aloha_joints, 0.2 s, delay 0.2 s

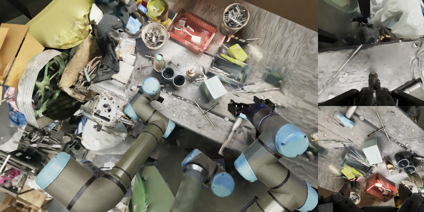R joints 45 -126 110 -95 -72 -42, 376 -336 427, 47 -1 -88, -2 100 -2, 87. L joints 47 -75 112 -128 -91 -5, 471 16 78, -1 0 -100, 61 79 0, 6. Camera 308 -1 1229, 9 -1 -100, -10 -100 0
[0.824, -1.305, 1.957, -2.229, -1.584, -0.080, 0.07, 0.790, -2.203, 1.919, -1.666, -1.249, -0.728, 1.00]

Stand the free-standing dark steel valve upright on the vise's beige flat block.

[0.824, -1.343, 1.926, -2.166, -1.583, -0.080, 0.00, 0.790, -2.203, 1.919, -1.666, -1.249, -0.728, 1.00]
